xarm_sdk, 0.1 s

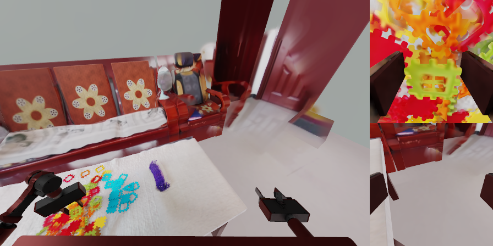R 416 -425 127, 92 -1 -39, -1 -100 0, 92. L 365 583 41, 0 0 -100, 62 -79 0, 52. Base. Camera 88 0 793, 81 0 -58, 0 -100 0
right.set_servo_cartesian([415.5, -424.8, 127.2, -179.8, -67.3, -0.8])
right.set_gripper_position(847)
left.set_servo_cartesian([365.0, 582.8, 41.4, 179.8, -0.1, 38.3])
left.set_gripper_position(481)
base.move(0.0, 0.0, 0.0)

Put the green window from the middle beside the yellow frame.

right.set_servo_cartesian([415.7, -425.0, 127.2, -179.7, -67.3, -0.8])
left.set_servo_cartesian([368.1, 583.4, 61.9, 179.5, -0.5, 38.2])
left.set_gripper_position(101)
